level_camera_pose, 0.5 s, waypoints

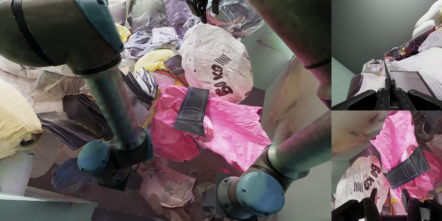R 139 252 541, 30 94 16, -76 34 -55, 46. L -533 311 762, -89 24 39, 44 69 58, 3. Camera 867, -3 84 54, 100 3 0
R535563385530594516424534445046 L367578440411524539544569558003

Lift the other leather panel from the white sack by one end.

R528569390529595492408525469046 L379565438427539555558579520000
